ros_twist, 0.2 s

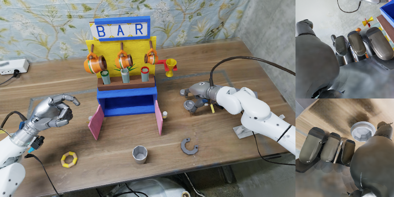R 555 -277 41, 0 0 -100, -100 10 0, 72, tips -64 -119 236, -63 -208 237, -22 -139 139, -2 -145 133, 13 -153 127. L 437 187 305, -50 -85 18, 86 -51 1, 50, tips -57 141 219, -58 204 220, -21 150 135, -3 156 125, 14 163 110. Camera 108 26 793, 57 -12 -82, -20 -98 0

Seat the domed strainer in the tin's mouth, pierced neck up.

right_twist: {linear: {x: 0.000, y: -0.002, z: -0.001}, angular: {x: 0.00, y: 0.00, z: 0.00}}
right_gripper: {position: 0.075}
right_thumb: {thumb_x: 0.000, thumb_y: 0.000, thumb_z: 0.000}
right_index: {index_x: 0.000, index_y: 0.000, index_z: 0.000}
right_middle: {middle_x: 0.000, middle_y: 0.000, middle_z: 0.000}
right_ring: {ring_x: 0.000, ring_y: 0.000, ring_z: 0.000}
right_little: {little_x: 0.000, little_y: 0.000, little_z: 0.000}
left_twist: {linear: {x: 0.000, y: 0.000, z: 0.000}, angular: {x: 0.00, y: 0.00, z: 0.00}}
left_gripper: {position: 0.052}
left_thumb: {thumb_x: 0.000, thumb_y: 0.000, thumb_z: 0.000}
left_index: {index_x: 0.000, index_y: 0.000, index_z: 0.000}
left_middle: {middle_x: 0.000, middle_y: 0.000, middle_z: 0.000}
left_ring: {ring_x: 0.000, ring_y: 0.000, ring_z: 0.000}
left_little: {little_x: 0.000, little_y: 0.000, little_z: 0.000}
